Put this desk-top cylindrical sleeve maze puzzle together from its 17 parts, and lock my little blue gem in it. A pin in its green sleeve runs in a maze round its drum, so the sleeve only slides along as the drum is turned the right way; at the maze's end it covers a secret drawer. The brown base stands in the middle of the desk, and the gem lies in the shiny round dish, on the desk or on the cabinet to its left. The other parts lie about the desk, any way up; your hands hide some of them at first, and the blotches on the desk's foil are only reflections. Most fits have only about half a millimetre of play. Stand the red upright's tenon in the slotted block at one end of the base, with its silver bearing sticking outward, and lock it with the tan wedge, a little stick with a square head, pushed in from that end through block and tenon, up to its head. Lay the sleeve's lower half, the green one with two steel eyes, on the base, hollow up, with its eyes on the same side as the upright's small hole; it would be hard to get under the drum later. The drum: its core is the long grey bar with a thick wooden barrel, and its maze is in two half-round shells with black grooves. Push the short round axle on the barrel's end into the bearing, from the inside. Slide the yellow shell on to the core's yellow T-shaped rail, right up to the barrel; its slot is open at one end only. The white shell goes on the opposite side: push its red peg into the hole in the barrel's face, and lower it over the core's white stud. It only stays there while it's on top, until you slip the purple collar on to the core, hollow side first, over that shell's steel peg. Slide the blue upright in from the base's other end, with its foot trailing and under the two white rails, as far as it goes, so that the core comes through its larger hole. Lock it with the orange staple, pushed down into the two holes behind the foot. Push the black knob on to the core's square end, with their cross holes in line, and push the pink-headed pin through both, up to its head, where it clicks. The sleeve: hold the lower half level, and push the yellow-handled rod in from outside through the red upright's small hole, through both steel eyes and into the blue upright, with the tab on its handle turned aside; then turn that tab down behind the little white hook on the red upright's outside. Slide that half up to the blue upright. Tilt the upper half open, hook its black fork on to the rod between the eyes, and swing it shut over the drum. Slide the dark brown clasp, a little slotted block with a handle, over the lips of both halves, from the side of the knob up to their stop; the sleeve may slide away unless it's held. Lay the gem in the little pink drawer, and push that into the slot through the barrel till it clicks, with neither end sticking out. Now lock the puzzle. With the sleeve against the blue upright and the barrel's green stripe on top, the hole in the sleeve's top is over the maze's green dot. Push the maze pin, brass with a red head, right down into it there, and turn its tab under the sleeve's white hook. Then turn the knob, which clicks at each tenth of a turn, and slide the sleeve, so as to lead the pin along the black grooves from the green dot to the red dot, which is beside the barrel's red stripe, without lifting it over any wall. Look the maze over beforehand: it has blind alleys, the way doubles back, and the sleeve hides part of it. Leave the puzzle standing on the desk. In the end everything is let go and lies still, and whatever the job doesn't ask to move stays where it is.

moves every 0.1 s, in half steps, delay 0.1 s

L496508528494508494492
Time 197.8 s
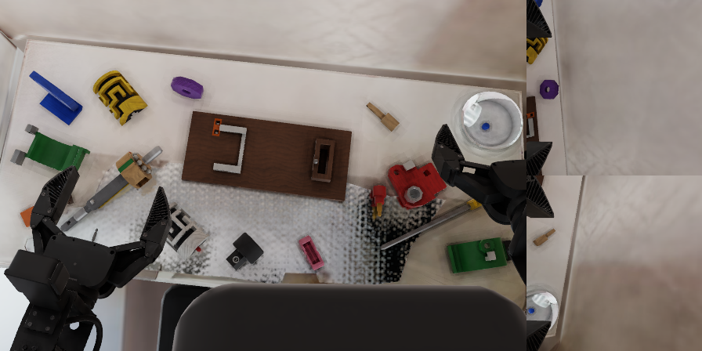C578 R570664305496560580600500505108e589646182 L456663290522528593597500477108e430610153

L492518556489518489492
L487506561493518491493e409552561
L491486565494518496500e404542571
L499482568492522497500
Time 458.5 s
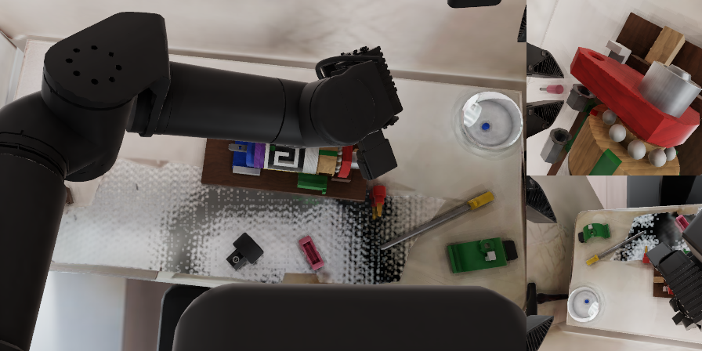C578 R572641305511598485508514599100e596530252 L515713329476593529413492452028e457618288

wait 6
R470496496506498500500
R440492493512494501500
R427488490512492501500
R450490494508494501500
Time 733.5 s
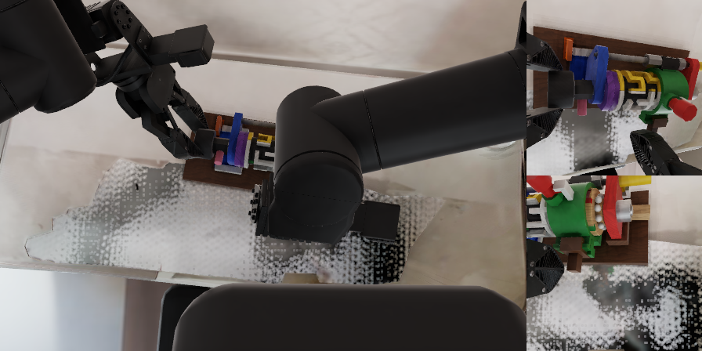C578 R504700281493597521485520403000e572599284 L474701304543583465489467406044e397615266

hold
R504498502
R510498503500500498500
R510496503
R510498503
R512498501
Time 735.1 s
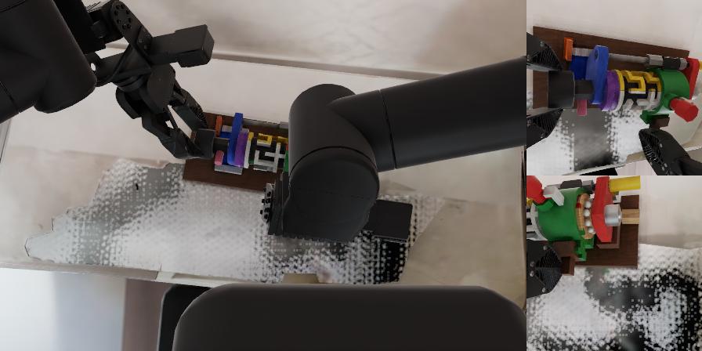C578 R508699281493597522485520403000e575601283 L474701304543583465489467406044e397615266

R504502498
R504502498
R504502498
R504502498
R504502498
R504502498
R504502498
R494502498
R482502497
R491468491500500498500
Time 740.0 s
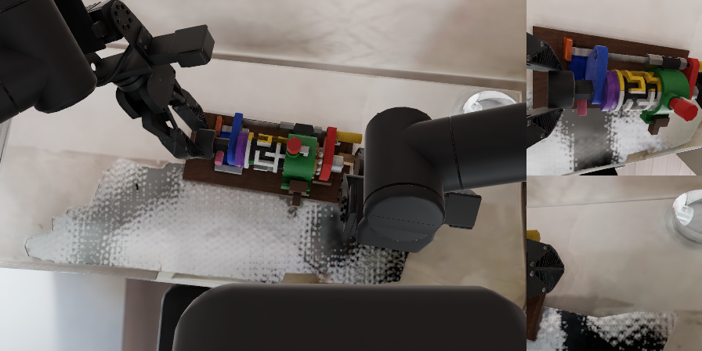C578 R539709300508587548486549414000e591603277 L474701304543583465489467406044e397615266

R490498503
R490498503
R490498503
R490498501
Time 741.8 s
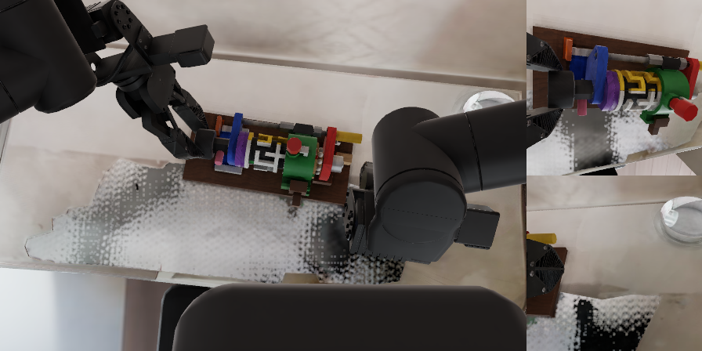C578 R538696291508590543486544411003e593596278 L474701304543583465489467406044e397615266

R477452508490500505540e493452509
R493478515500500502540e494474506
R502496504500500498540
R504498502500500498540
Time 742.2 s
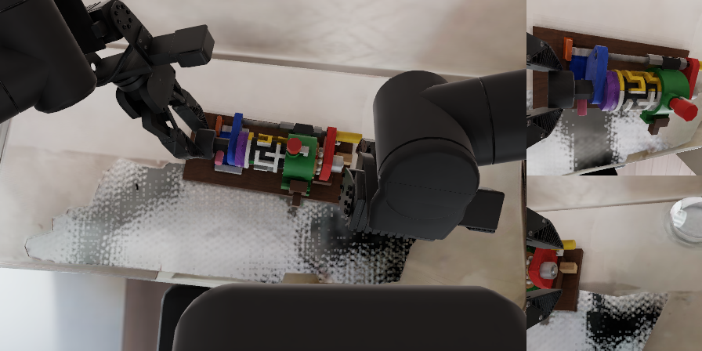C578 R535689291505593536485536408056e593589279 L474701304543583465489467406044e397615266

R502500502500500500527
R502500504500500500514
R502498502500500500505
hold
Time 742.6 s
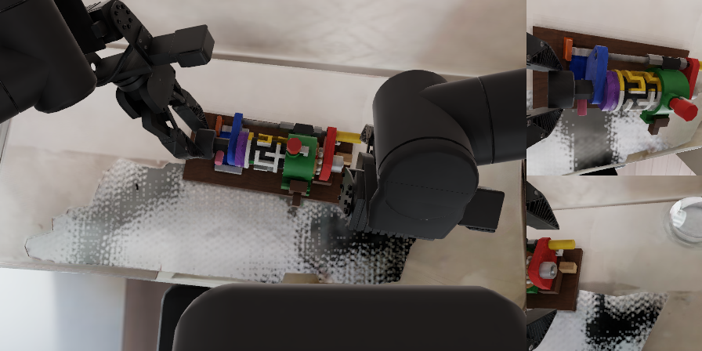C578 R535689291505593536485536408090e592589279 L474701304543583465489467406044e397615266

R502498502
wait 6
L500500500500500500536
L500500500500500500536
L500500500500500500532
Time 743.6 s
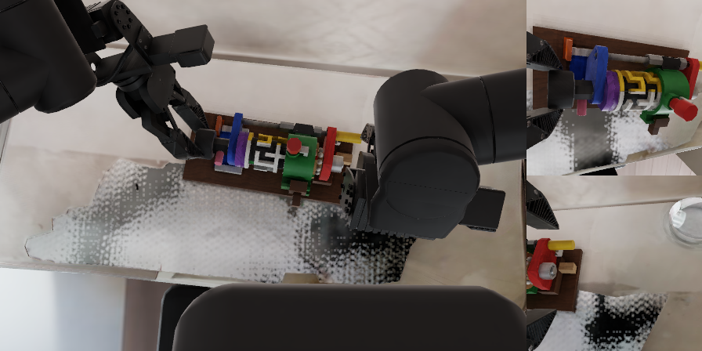C578 R535689291505593536485536408090e593589279 L474701304543583465489467406054e397615266

L500500500500500500516
L500500500500500500505
hold
hold
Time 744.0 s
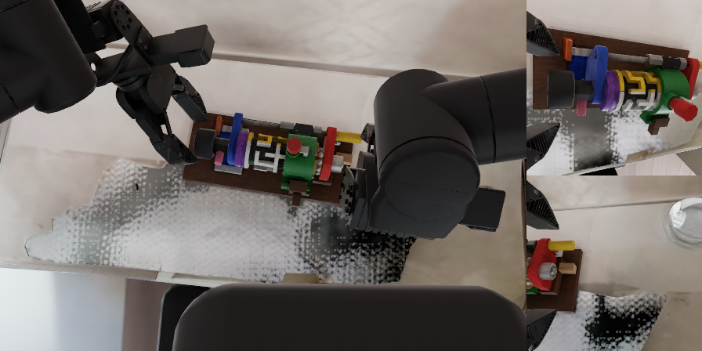C578 R535689291505593536485536408090e593589279 L474701304543583465489467406078e396614266

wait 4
L482470505514502499500
L463440507528504496500
L453426508535504495500
L455426506533506495500
L474456500518504497500
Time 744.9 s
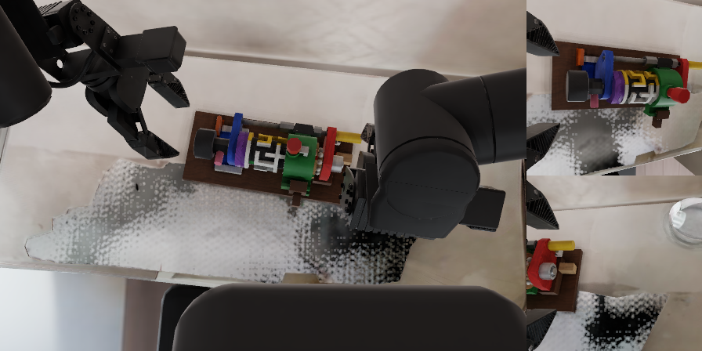C578 R535689291505593536485536408090e593589279 L467690307545587481486485402078e388607258

L492486497
L502500496
hold
hold
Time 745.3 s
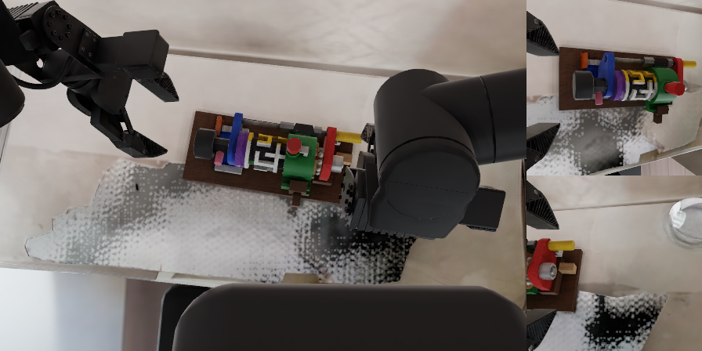C578 R535689291505593536485536408090e593589279 L465686307545588485485491402078e384603254

hold
hold
hold
hold
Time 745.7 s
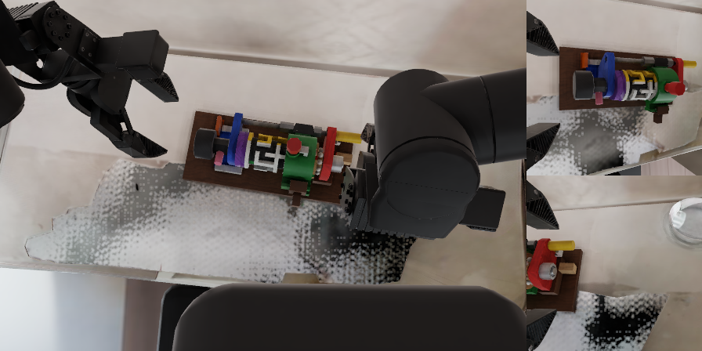C578 R535689291505593536485536408090e593589279 L464686307545588485485491402078e384603254

hold
hold
hold
hold
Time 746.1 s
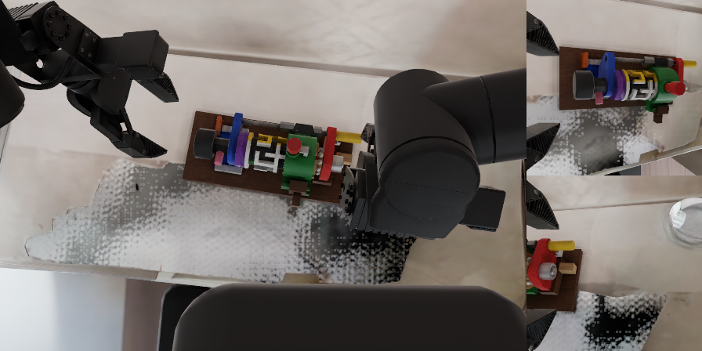C578 R535689291505593536485536408090e593589279 L464686306545588485485491402078e384603254

hold
hold
hold
hold
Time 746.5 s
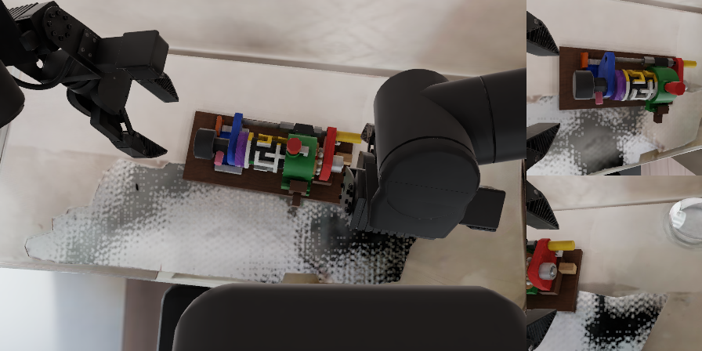C578 R535689291505593536485536408090e593589279 L464686306545588485485491402078e384603254

done
